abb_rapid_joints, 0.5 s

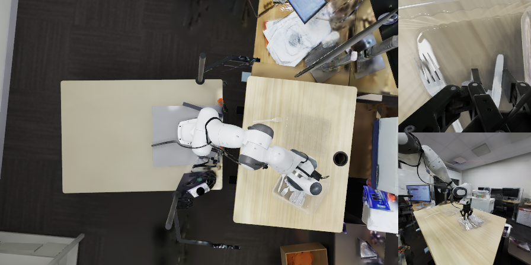R joints -13 31 -16 -109 13 138 92, 550 -296 17, -2 1 -100, 78 -62 -2, 29. Camera -66 0 2023, 2 0 -100, 100 -2 2
MoveAbsJ [-13.1,31.1,-15.8,-109.0,13.4,137.6,92.5], vmax, fine, tool0;
g_MoveTo 29.5;

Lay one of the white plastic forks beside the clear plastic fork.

MoveAbsJ [-13.5,32.9,-15.3,-107.6,14.3,139.0,92.4], vmax, fine, tool0;
g_MoveTo 13.2;
